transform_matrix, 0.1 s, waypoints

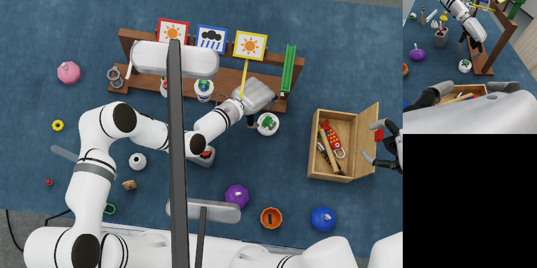R 323 -357 230, 32 80 -52, 94 -21 26, 50, tips -3 87 134, -15 129 153, -14 79 81, -30 80 71, -46 83 61. L 406 -121 80, -26 -43 -86, 85 -53 1, 48, tips 2 84 132, 20 128 149, 18 80 81, 34 81 71, 54 79 71. Camera -4 -1 1354, 26 3 -97, 11 -99 0
right matrix: -0.096 0.944 0.316 0.323 0.569 -0.209 0.796 -0.357 0.817 0.256 -0.517 0.230; gripper: 0.050; thumb: -0.003 0.087 0.134; index: -0.015 0.129 0.153; middle: -0.014 0.079 0.081; ring: -0.030 0.080 0.071; little: -0.046 0.083 0.061
left matrix: 0.462 0.848 -0.260 0.406 0.728 -0.530 -0.434 -0.121 -0.506 0.011 -0.862 0.080; gripper: 0.048; thumb: 0.002 0.084 0.132; index: 0.020 0.128 0.149; middle: 0.018 0.080 0.081; ring: 0.034 0.081 0.071; little: 0.054 0.079 0.071

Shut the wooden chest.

right matrix: -0.078 0.969 0.235 0.334 0.535 -0.159 0.830 -0.382 0.841 0.190 -0.506 0.222; gripper: 0.047; thumb: -0.003 0.087 0.133
left matrix: 0.456 0.849 -0.265 0.392 0.735 -0.528 -0.426 -0.108 -0.502 0.000 -0.865 0.095; gripper: 0.060; thumb: 0.002 0.082 0.133; index: 0.019 0.131 0.150
